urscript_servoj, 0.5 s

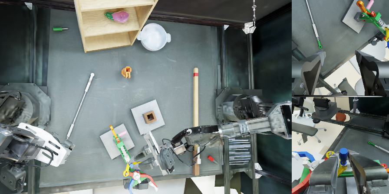R joints 15 12 24 -26 -24 21, -191 73 180, -43 86 -27, 90 44 0, 12. L joints -33 -48 42 2 71 86, -97 288 225, -19 -37 -91, -45 -79 41, 55. Camera -4 200 850, 6 -26 -96, -1 -97 26
servoj([0.2561, 0.2180, 0.4105, -0.4549, -0.4157, 0.3740]) # right
rq_move(205) # right
servoj([-0.5758, -0.8325, 0.7250, 0.0420, 1.2478, 1.4928]) # left
rq_move(29) # left

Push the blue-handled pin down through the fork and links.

servoj([0.2571, 0.2441, 0.4221, -0.4174, -0.4466, 0.3342]) # right
rq_move(253) # right
rq_move(25) # left
